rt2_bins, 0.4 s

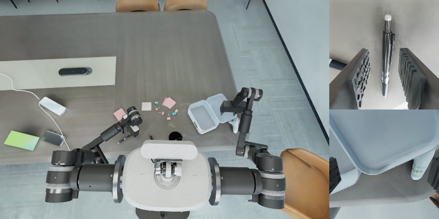R 489 -422 150, 3 0 -100, 0 -100 0, 80. L 373 246 38, -13 15 -98, -77 -64 0, 27. Camera -109 20 1345, 46 -1 -89, 2 -100 2

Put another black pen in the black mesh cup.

0 128 128 128 128 128 128 0 125 132 114 129 127 127 170
